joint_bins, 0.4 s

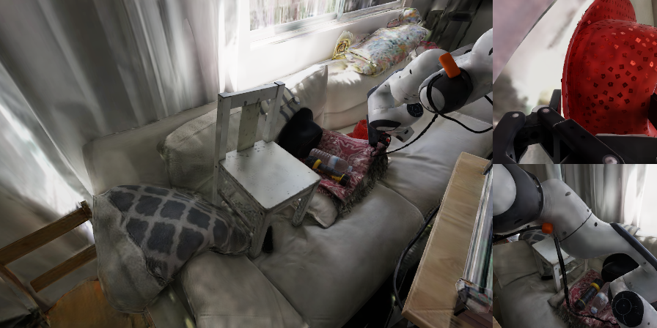R joints -31 97 -20 -51 121 177 -3, 465 -564 136, 36 -45 -81, 51 -63 58, 77. Camera 253 614 892, 52 -54 -67, -74 -67 -4

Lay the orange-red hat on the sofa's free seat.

127 126 130 127 129 127 125 255
